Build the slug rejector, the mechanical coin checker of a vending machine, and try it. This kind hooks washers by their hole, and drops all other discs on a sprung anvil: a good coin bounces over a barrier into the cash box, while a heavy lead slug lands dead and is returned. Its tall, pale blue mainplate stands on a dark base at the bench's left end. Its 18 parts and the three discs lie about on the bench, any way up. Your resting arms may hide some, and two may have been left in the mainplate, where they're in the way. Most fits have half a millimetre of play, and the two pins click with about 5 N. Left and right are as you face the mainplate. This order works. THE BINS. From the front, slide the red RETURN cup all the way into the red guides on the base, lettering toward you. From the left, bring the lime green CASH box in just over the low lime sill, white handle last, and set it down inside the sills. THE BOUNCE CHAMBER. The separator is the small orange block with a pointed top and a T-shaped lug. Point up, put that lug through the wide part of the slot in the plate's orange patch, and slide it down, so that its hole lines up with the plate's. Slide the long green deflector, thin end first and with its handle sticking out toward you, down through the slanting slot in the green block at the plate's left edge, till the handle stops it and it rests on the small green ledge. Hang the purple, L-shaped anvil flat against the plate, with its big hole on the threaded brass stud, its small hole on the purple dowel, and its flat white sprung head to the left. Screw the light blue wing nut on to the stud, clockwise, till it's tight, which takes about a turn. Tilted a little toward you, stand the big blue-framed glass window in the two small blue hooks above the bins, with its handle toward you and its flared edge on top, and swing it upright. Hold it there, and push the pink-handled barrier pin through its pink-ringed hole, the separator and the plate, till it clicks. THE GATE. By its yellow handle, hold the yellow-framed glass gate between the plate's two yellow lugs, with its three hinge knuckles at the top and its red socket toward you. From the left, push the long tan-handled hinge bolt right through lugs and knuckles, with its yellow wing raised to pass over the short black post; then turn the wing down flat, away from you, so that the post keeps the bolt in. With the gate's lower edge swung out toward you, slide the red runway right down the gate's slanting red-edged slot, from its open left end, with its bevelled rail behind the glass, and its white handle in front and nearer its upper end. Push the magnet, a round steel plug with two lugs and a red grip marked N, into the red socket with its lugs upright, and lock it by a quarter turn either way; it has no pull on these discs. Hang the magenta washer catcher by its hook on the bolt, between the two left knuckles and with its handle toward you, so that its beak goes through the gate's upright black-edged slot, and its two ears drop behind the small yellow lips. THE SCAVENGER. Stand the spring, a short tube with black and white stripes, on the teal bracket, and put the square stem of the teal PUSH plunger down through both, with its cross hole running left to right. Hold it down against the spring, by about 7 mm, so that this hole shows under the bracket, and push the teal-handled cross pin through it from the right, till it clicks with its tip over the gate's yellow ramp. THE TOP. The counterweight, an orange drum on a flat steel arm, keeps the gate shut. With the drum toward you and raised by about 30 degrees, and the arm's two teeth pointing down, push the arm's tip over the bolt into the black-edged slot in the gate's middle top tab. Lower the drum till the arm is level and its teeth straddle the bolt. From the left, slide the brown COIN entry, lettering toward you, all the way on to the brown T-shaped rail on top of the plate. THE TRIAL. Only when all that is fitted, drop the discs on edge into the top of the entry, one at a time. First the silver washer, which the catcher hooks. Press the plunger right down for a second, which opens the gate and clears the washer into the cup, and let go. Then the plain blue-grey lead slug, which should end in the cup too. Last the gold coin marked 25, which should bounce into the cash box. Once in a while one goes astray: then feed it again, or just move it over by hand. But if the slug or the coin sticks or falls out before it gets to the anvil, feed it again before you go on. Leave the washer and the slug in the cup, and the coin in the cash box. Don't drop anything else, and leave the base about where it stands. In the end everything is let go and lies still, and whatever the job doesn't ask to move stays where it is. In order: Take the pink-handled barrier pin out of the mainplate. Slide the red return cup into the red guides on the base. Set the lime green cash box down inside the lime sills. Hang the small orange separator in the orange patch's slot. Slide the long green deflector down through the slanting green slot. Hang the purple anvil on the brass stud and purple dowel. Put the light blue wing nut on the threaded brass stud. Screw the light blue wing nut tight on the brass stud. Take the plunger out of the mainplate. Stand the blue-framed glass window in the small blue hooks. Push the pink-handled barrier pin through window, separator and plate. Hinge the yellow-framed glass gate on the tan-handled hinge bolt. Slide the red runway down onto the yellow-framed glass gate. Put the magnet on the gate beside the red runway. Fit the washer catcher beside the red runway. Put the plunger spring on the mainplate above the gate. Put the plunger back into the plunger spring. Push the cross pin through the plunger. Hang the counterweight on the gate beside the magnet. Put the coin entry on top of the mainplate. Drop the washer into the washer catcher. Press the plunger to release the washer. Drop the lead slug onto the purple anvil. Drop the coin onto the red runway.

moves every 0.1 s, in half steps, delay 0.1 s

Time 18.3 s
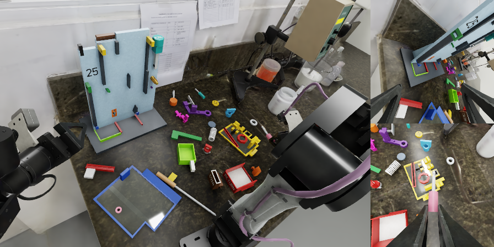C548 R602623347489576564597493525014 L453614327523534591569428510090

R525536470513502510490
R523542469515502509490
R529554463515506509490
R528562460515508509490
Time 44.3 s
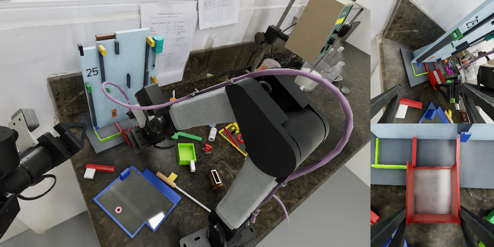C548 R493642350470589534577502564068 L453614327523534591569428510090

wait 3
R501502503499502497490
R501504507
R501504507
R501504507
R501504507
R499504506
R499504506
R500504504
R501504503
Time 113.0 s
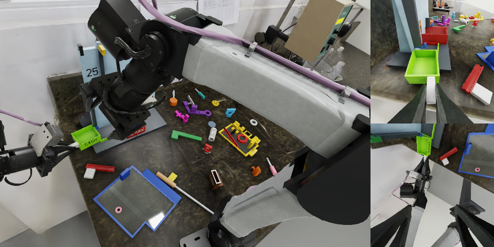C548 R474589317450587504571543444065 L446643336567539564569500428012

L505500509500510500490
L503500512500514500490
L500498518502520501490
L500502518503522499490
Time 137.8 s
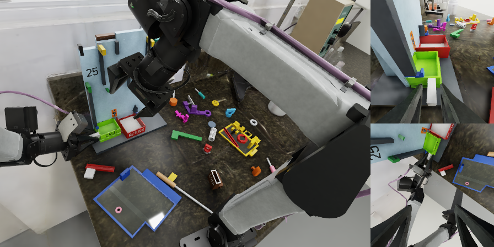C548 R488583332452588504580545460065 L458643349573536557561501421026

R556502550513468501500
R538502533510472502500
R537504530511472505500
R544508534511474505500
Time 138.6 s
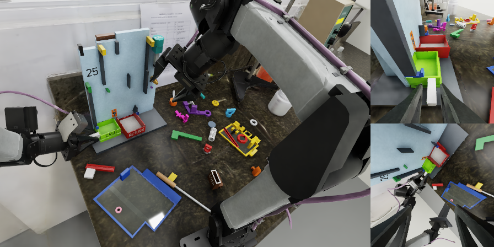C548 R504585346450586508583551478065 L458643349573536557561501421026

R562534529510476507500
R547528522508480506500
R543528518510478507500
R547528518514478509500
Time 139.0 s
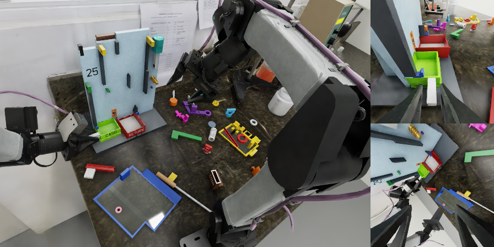C548 R514589351448585509584552485065 L458643349573536557561501421026

R562534523515478509500
R549526518514482509500
R544526514516480508493
R549526509518478508493
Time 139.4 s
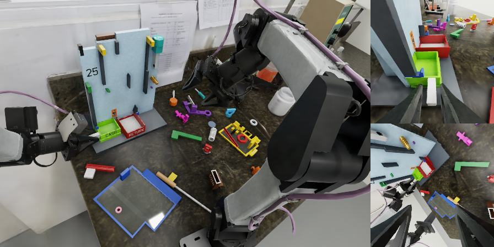C548 R525593355447584513584555493062 L458643349573536557561501421026

R562532509521480512500
R549524509517484510500
R547526504520482509500
R549524503524480511500
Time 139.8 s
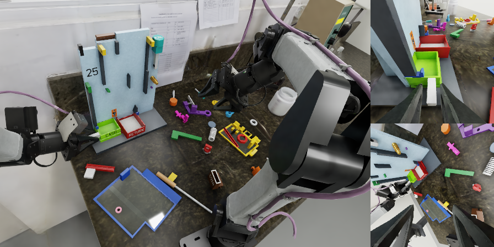C548 R537598356444581518583556503058 L458643349573536557561501421026

R564530499525482512500
R548522501520484509500
R545522494524482509493
R546522491529482509493
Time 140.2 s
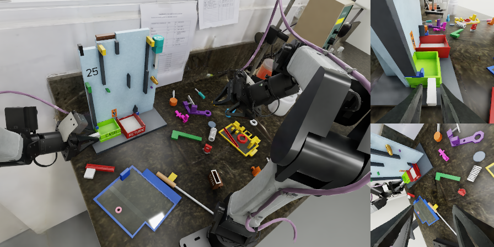C548 R548602356442578525582557512054 L458643349573536557561501421026

R562528485531486510500
R544520490525488507500
R541518488528488506500
R543520483532488506500
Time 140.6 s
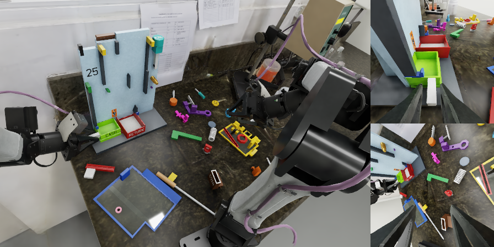C548 R558606354442575532581555520052 L458643349573536557561501421026

R557524478534492507500
R564526472539494503493
R559526473542492500493
R545520475539492501500
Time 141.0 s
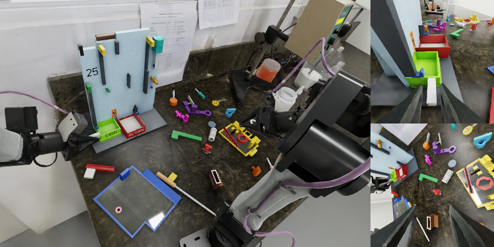C548 R571611349444570544583550527046 L458643349573536557561501421026

R545522475541494497500
R545524470545494494500
R536520475539496496500
R537524473542498491493
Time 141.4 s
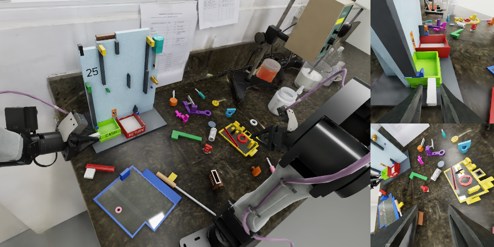C548 R581616343448565556585540533046 L458643349573536557561501421026

R535530472544500487493
R524524476537500491500
R529530476537502487500
R532534475541504479500
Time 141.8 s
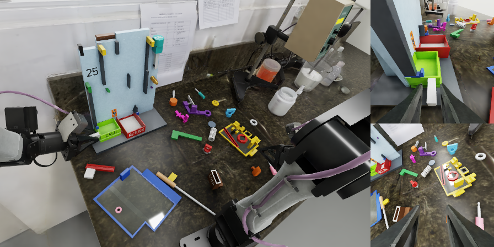C548 R587621338455559566589527537039 L458643349573536557561501421026

R521530479535502486500
R524538476534506483500
R524540478536506479500
R513536482532506484500
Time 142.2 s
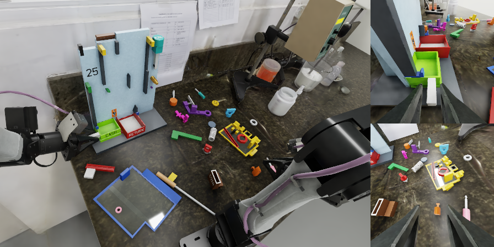C548 R592629333464554576593512536039 L458643349573536557561501421026

R512534484526508486500
R510528489524506487500
R505528489522506490500
R502524490520506494500
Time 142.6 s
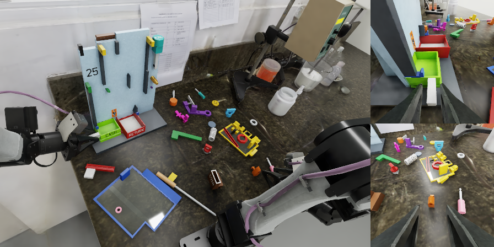C548 R595635329472550582594500533039 L458643349573536557561501421026

R496518494518506500500
R491512496514506504500
R486508496512506508500
R484506497510506511500
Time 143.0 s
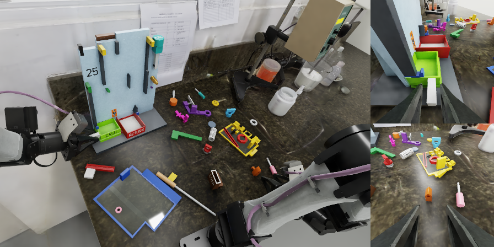C548 R596640327476548584595495531039 L458643349573536557561501421026

R482508496511506514500
R482508496510508516500
R482504496509506513500
R485498499509506513500
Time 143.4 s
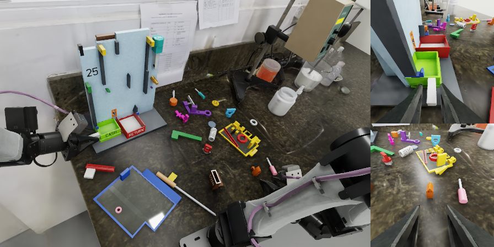C548 R595642326477547585596496529039 L458643349573536557561501421026

R486494502510504511500
R485492504509504513500
R485492504507504512500
R483492503507504512500
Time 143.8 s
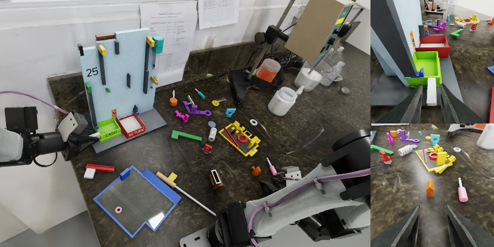C548 R596642326477547585596495528039 L458643349573536557561501421026

R482492505507504514500
R487492505507502512500
R490494502504502511500
R493496501503500508500
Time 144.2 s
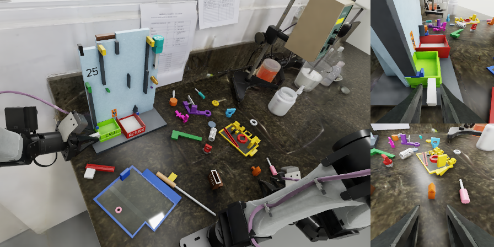C548 R594642326476543587596498527039 L458643349573536557561501421026

R496496500
hold
hold
hold
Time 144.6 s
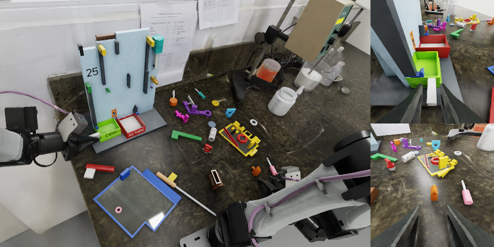C548 R593641326475542587596500527039 L458643349573536557561501421026

hold
hold
hold
hold
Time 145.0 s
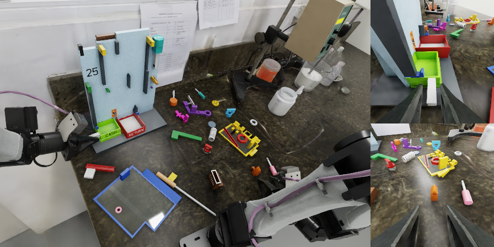C548 R593641326475542587596500527039 L458643349573536557561501421026

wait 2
R507506510
R510512520498502499500
R510516527
R504516533
R499514530502502501500
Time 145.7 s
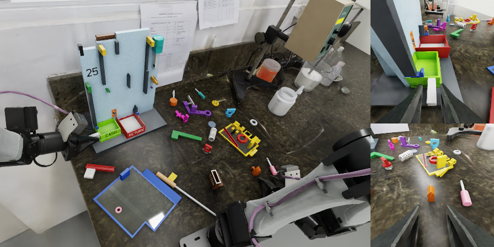C548 R594643329476543587596500527039 L458643349573536557561501421026

R500512529
R503510528
R499508526
R499506522
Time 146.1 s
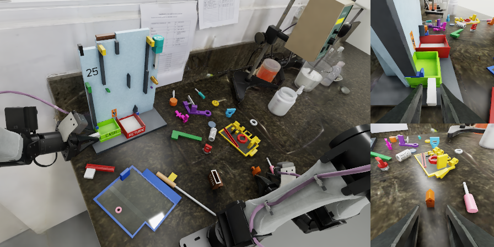C548 R593645332475543587596500527039 L458643349573536557561501421026

R498504519503500499500
R496504518
R492504518
R487504514502498501500
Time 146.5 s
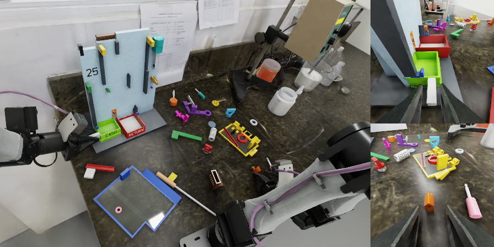C548 R593646334475544587596500527039 L458643349573536557561501421026

R492502512
R497500507
R497500505
R497500505
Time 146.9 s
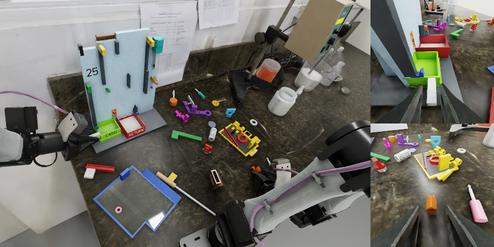C548 R592646335475544586596501528039 L458643349573536557561501421026

R497498505
R497498505
R496498505
R496498505
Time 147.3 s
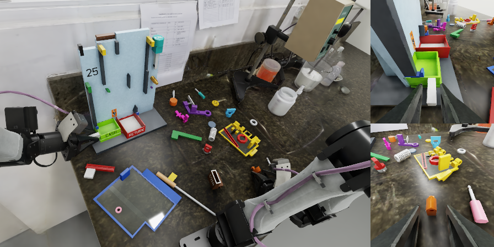C548 R592646335475543587596501528039 L458643349573536557561501421026

hold
hold
hold
R502498501501500498461
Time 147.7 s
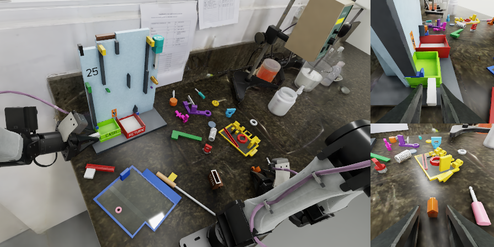C548 R592646336475543587596501528039 L458643349573536557561501421026

R500498500500500500461
R500500500500500500485
R500500500500500500488
R500500500500500500488
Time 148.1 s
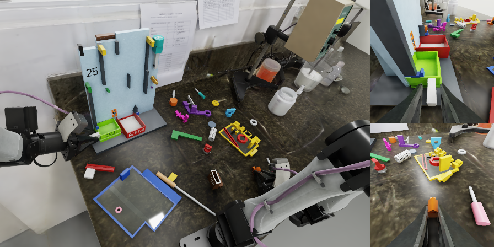C548 R592646336475543587596501528013 L458643349573536557561501421026

R500500500500500500488
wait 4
R496486498498500504490 L489496490
R491472496498500508490 L481492480498502499500
R490452502498500510490 L473486477500502500500
R493438510498500510490 L475480477504502500500
R490428526500498509490 L485480480506504501500
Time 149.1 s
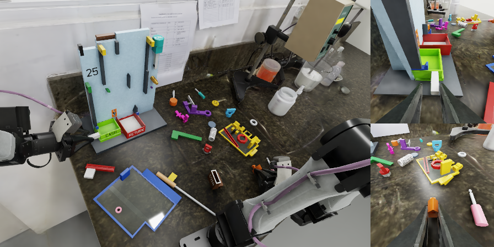C548 R590639337473543586596502528013 L453641346572537559563501422026

R485424537499498511490 L492482483508504502500
R483434536499498511490 L495484487508504502500
R482434538499498511490 L498484490510502502500
R480434542500498509490 L501482494510502502500
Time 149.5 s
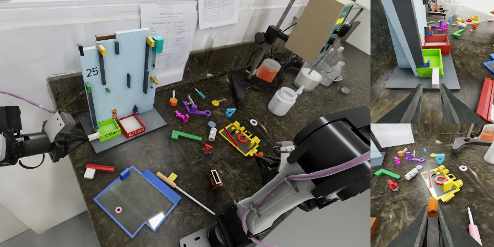C548 R587630342470541586595504532013 L451640345571537560564503423026

R477428549501496507490 L502480496514500504500
R488442539 L499480502514500504500
R488444539504498502490 L499480502514500504500
R483442541503496499490 L499480506515498505500
